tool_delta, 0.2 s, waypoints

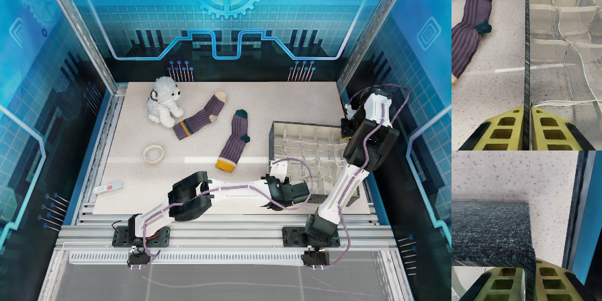R 508 878 564, -1 100 -2, 100 1 -9, 4. L 178 860 380, 9 65 76, 99 0 -12, 5. Camera 956, 0 87 50, 100 0 0

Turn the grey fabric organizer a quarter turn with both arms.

R503495514501499499496 L492492506505500502495
